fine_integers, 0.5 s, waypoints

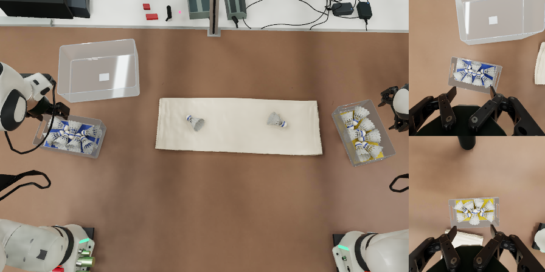R 456 -617 215, -1 0 -100, -97 -24 1, 88. L 433 581 213, 1 0 -100, 6 -100 0, 88. Camera 11 14 1241, 33 2 -94, 2 -100 -1
45553,-61679,21455,24710,-19311,-108,8845,43341,58077,21272,31402,905,118,8843

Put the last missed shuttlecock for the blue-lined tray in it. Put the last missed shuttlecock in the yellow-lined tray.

done
